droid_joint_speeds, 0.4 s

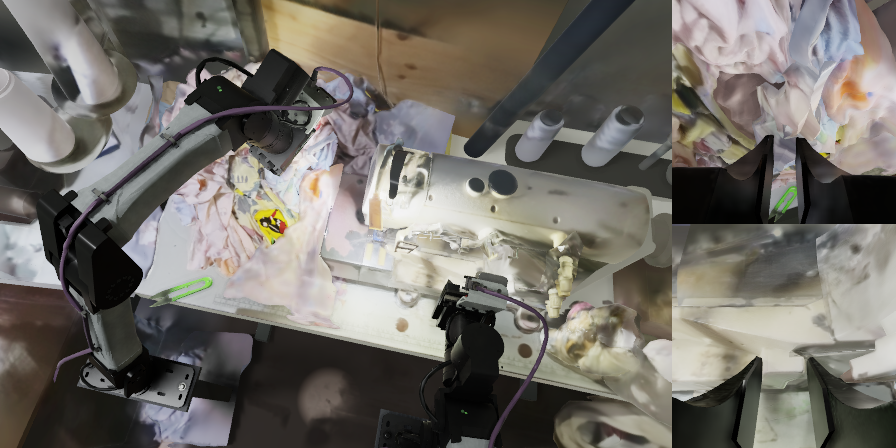R joints 5 32 4 12 5 2, 264 -267 98, 96 -1 -27, -1 -100 0, 37. L joints -26 113 110 -61 -2 8, 403 92 176, 40 -15 -90, -53 -84 -9, 16. Camera 7 -95 867, 39 9 -91, 21 -98 0

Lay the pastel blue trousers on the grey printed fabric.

[0.01, -0.24, 0.00, -0.26, 0.01, 0.00, 0.70, 0.02, -0.05, 0.29, -0.27, 0.02, -0.05, 1.00]
